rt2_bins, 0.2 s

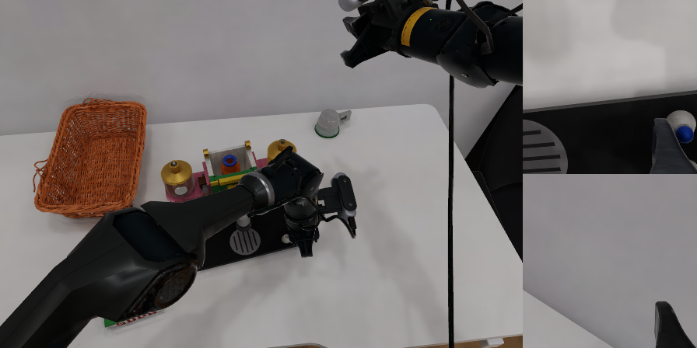R 511 -206 390, 89 25 -37, 40 -81 42, 20. L 357 -128 34, 15 -17 -97, -99 1 -15, 28. Camera 8 -5 695, 60 -7 -80, -11 -99 0

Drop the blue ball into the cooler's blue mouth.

0 128 128 128 128 128 128 205 128 128 128 128 128 128 185
